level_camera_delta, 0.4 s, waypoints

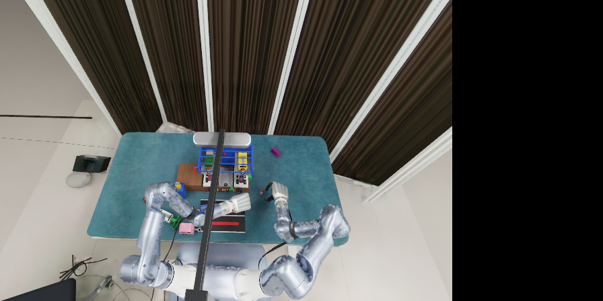R 211 1147 508, -72 67 20, 26 -1 97, 45, tips -24 92 114, -39 129 134, -34 77 77, -48 82 64, -65 80 58. L 65 1166 457, -12 96 26, 97 6 23, 67, tips -4 86 130, 11 141 149, 13 82 72, 32 78 72, 49 80 66. Camera 1273, 0 82 57, 100 0 0

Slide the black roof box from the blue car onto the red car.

R500500500500500500505t500501499i500500500 L397476508502440498485t500500500
